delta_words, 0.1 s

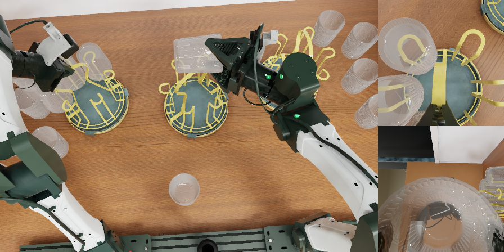R 34 568 361, -86 0 51, 0 100 1, 78. L -313 691 396, 42 84 35, 63 1 -78, 5. Camera 903, -2 94 34, 100 2 0

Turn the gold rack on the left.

R right 0 close 41 L right 9 up 1 away 2 cw 1 tipright 2 close 5
